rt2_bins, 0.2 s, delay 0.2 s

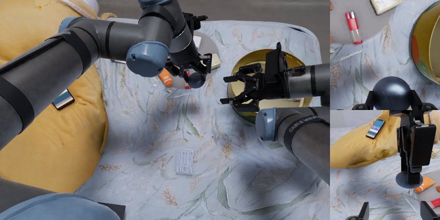R 420 -101 224, 9 87 -49, 99 -12 -2, 72. L 469 -15 204, -1 -32 -95, -5 -95 32, 53. Camera 76 -7 802, 41 11 -90, 12 -99 -6

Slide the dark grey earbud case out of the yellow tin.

0 128 128 128 128 129 128 44 128 128 128 128 128 128 219
